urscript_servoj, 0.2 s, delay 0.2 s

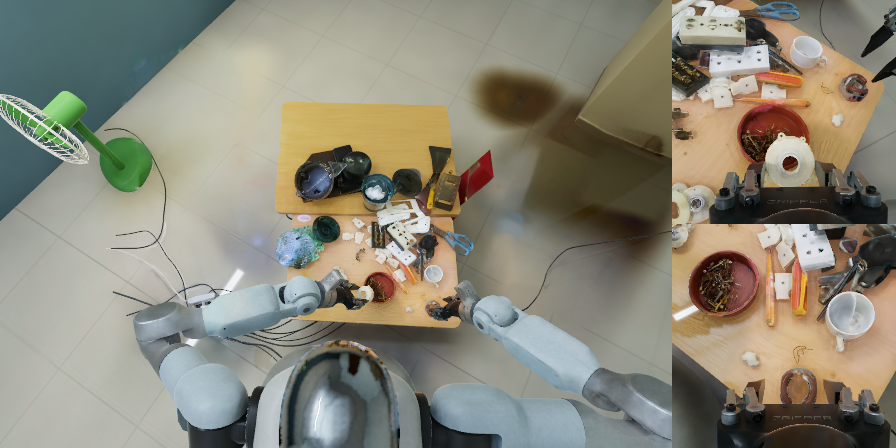R joints -32 4 -41 116 68 -32 2, 297 -308 83, 23 25 -94, 57 -82 -8, 62. L joints 22 -49 49 -112 -68 41 -17, 319 -69 100, 18 -59 -79, -82 -54 21, 51. Camera 76 6 1354, 36 2 -93, 4 -100 0
servoj([-0.5637, 0.0706, -0.7232, 2.0274, 1.1879, -0.5512, 0.0296]) # right
rq_move(103) # right
servoj([0.3790, -0.8574, 0.8526, -1.9592, -1.1816, 0.7148, -0.2918]) # left
rq_move(129) # left

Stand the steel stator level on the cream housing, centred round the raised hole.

servoj([-0.5943, 0.0409, -0.7515, 2.0788, 1.1356, -0.5352, 0.1199]) # right
rq_move(107) # right
servoj([-0.1743, -1.0609, 1.4346, -1.8725, -1.9722, 0.7218, -0.8841]) # left
rq_move(156) # left
